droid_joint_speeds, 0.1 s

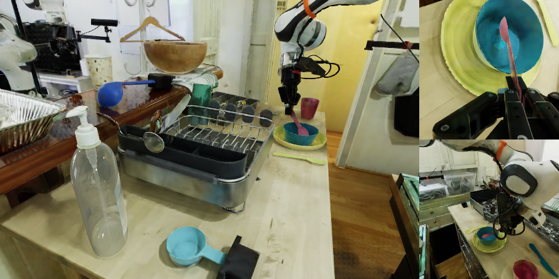R joints -41 32 0 -95 17 97 -23, 465 -294 86, -18 53 -83, 45 80 41, 4. Camera 392 585 378, 37 -81 -45, -91 -42 2

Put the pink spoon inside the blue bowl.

[0.00, 0.01, 0.00, 0.03, 0.00, -0.01, 0.00, 1.00]
